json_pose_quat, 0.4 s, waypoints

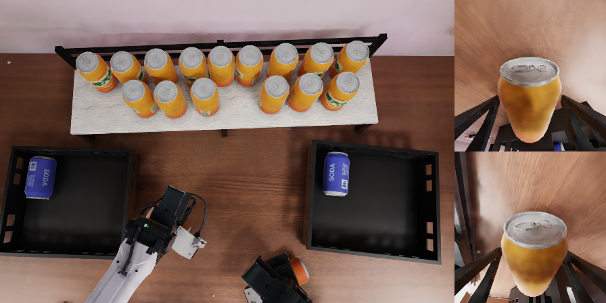R 125 -142 36, 6 -16 -99, 91 41 -1, 92. L 256 163 38, 7 11 -99, -85 52 0, 92. Camera 297 -4 849, 19 2 -98, 1 -100 -1
{"right": {"position": [0.125, -0.142, 0.036], "rotation": [0.067, 0.541, 0.837, -0.051], "gripper": 0.092}, "left": {"position": [0.256, 0.163, 0.038], "rotation": [0.059, -0.487, 0.871, 0.033], "gripper": 0.092}}

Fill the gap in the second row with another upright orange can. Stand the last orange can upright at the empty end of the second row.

{"right": {"position": [0.124, -0.146, 0.032], "rotation": [0.065, 0.540, 0.837, -0.057], "gripper": 0.093}, "left": {"position": [0.256, 0.164, 0.031], "rotation": [0.055, -0.482, 0.874, 0.041], "gripper": 0.093}}
